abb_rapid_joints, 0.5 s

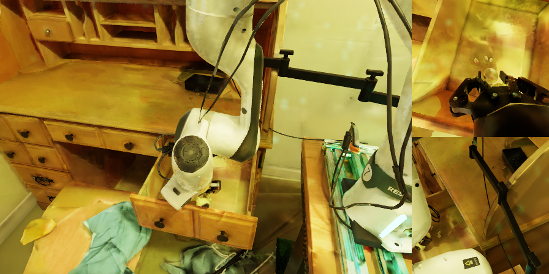R joints -3 43 0 -130 -95 155 -15, 439 -65 -104, 13 -45 -89, -96 -28 0, 54. Camera 282 418 509, 20 -77 -61, -97 -25 0
MoveAbsJ [-2.9,42.7,-0.3,-129.6,-94.5,155.1,-15.1], vmax, fine, tool0;
g_MoveTo 54.2;

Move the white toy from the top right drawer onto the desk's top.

MoveAbsJ [-2.4,42.7,-0.2,-129.6,-94.6,154.5,-14.0], vmax, fine, tool0;
g_MoveTo 0.3;
